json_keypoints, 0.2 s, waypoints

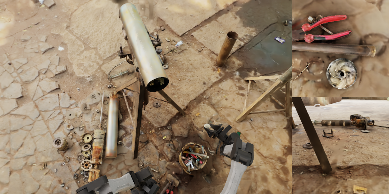R 512 -340 71, 70 71 -7, 71 -70 -1, 38. L 87 85 140, -26 -43 -87, -85 52 0, 74. Camera 39 75 1387, 46 3 -89, 7 -100 1
{"right": {"points": [428.0, -425.0, 78.7, 491.7, -319.5, 70.9, 532.9, -360.4, 70.4]}, "left": {"points": [118.1, 135.8, 244.4, 46.9, 109.1, 140.3, 127.0, 60.0, 140.5]}}

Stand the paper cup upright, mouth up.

{"right": {"points": [428.5, -425.1, 66.9, 493.3, -320.6, 58.9, 532.7, -359.9, 58.5]}, "left": {"points": [117.9, 135.8, 244.3, 47.0, 109.1, 140.1, 126.9, 60.3, 140.4]}}
